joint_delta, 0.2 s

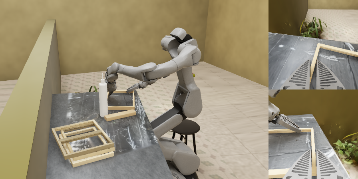R joints -150 -14 -9 -162 11 -16 -39, 279 -295 30, 80 -32 -50, -37 -93 1, 13. L joints -4 14 87 -84 -53 39 -32, 456 -271 28, -5 -69 -72, -100 6 1, 19. Camera 914 1629 780, -32 -88 -34, -94 34 0

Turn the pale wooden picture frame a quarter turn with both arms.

R513492494522507519492487 L505497505507508485499496
